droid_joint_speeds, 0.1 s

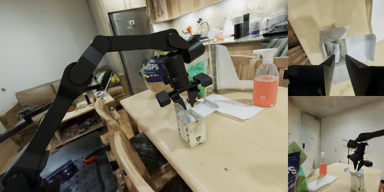R joints -3 138 129 -68 -1 -73, 517 -28 148, 20 1 -98, 92 -35 19, 22. Camera 211 -376 408, 36 85 -38, 85 -46 -23

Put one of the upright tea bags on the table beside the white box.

[-0.01, 0.02, -0.02, -0.01, 0.03, -0.23, 0.74]
